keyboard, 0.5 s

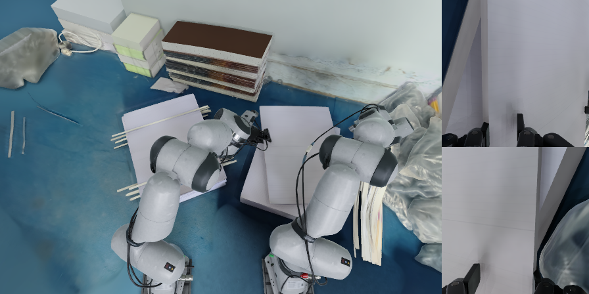R 588 1173 572, -56 83 -3, 83 56 4, 58. L 233 1139 647, 72 70 3, 70 -72 0, 30. Camera 1237, 0 88 47, 100 1 0

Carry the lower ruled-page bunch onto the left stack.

R> a3 r25 w1 j5 x1 L> r2 x30
